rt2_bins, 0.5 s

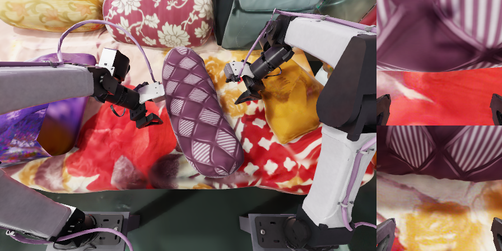R 425 -154 183, -10 56 -82, 97 24 4, 90. L 350 112 169, 14 -59 -80, -97 -25 2, 90. Camera 55 -3 648, 45 1 -90, 1 -100 -1

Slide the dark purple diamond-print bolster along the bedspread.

0 128 128 126 128 127 127 0 127 128 128 127 129 128 0
